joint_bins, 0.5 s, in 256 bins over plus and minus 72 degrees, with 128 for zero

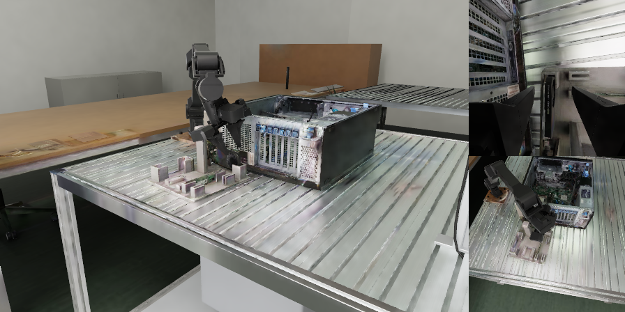R joints -9 138 128 -73 -21 -32, 499 -12 99, 17 34 -92, 44 -87 -24, 48. Camera 1390 -309 373, -90 31 -30, 32 95 0

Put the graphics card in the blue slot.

128 127 117 136 128 128 15
